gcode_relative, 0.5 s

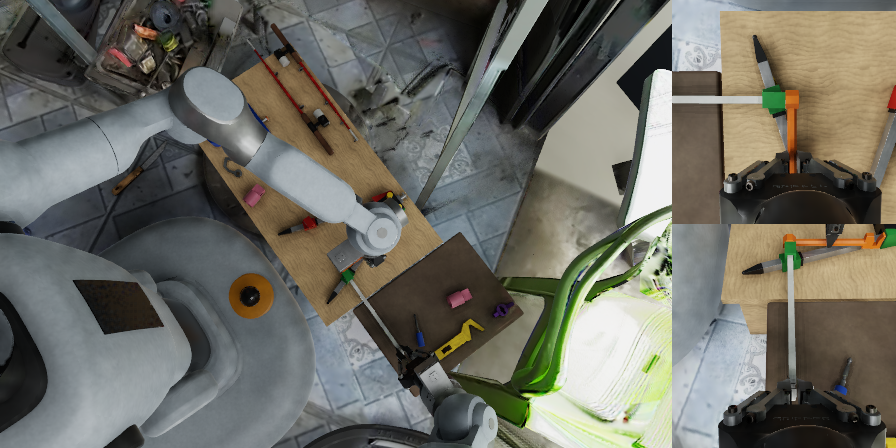R 387 -280 194, 0 48 -88, 100 -1 0, 7. L 450 -62 193, 0 1 -100, 0 100 1, 9. Camera 279 -181 1424, 13 17 -98, 81 -58 0

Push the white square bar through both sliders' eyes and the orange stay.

T1 G91 G1 X-0.5 Y12.6 Z0.2 A0.0 B0.0 C0.0 S0.0
T2 G91 G1 X0.0 Y0.0 Z0.0 A0.0 B0.0 C0.0 S0.0
